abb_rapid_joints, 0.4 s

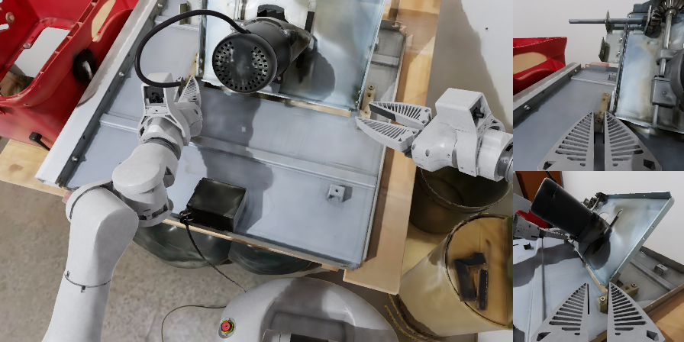R joints -35 -51 -32 -101 46 -36 33, 658 -54 203, 51 75 -42, 83 -56 0, 32. L joints 57 26 2 -118 -52 58 41, 709 317 185, 89 15 -43, 16 -99 -1, 15. Camera 230 29 827, 42 15 -90, 17 -98 -9
T_ROB_R: MoveAbsJ [-35.2,-50.9,-31.8,-100.7,46.2,-36.1,33.1], vmax, fine, tool0;
T_ROB_R: g_MoveTo 32.4;
T_ROB_L: MoveAbsJ [57.3,25.5,1.8,-117.5,-52.2,58.1,40.7], vmax, fine, tool0;
T_ROB_L: g_MoveTo 14.6;

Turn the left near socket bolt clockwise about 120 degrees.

T_ROB_R: g_MoveTo 34.0;
T_ROB_L: MoveAbsJ [57.5,25.8,1.9,-117.1,-51.9,57.5,40.2], vmax, fine, tool0;
T_ROB_L: g_MoveTo 16.0;
